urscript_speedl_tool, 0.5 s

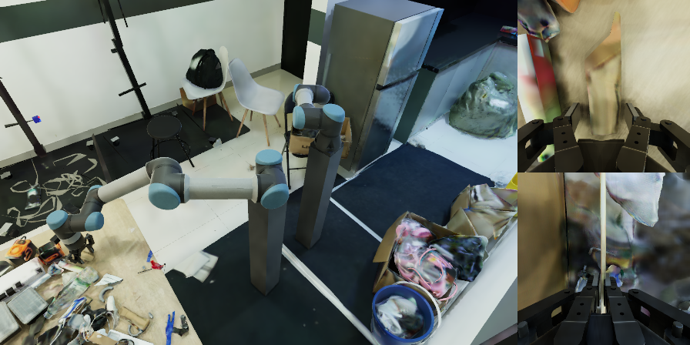R 412 1487 2094, 30 95 -6, -18 0 -98, 5. L -812 1242 712, 0 100 0, 37 0 93, 52. Camera 1265, 0 70 72, 100 0 0

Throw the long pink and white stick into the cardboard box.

speedl(in_tool([-0.004, 0.002, 0.015, 0.00, 0.00, 0.00]), a=5) # right
rq_move(176) # right
speedl(in_tool([0.000, 0.000, 0.000, 0.00, 0.00, 0.00]), a=5) # left
rq_move(255) # left
